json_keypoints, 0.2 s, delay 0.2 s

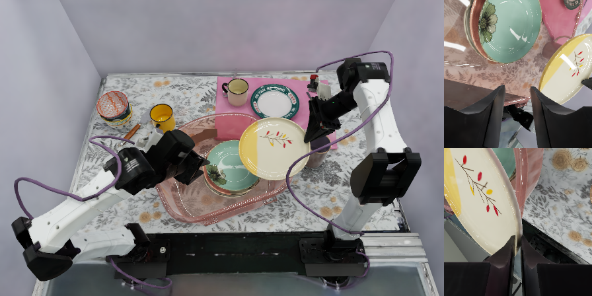R 278 -217 238, 2 57 -82, 23 -80 -55, 4. L 179 93 249, 58 -29 -76, 55 -54 63, 31. Camera -186 20 958, 51 2 -86, 0 -100 -2
{"right": {"points": [275.1, -285.4, 336.8, 274.9, -207.7, 244.5, 280.4, -226.9, 231.5]}, "left": {"points": [109.4, 127.8, 340.6, 193.4, 79.1, 265.6, 165.0, 107.0, 233.2]}}

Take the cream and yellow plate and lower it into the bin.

{"right": {"points": [302.2, -227.7, 313.3, 302.6, -141.5, 229.2, 307.4, -156.2, 216.5]}, "left": {"points": [109.4, 127.8, 340.6, 193.7, 78.8, 265.8, 164.8, 107.2, 232.9]}}
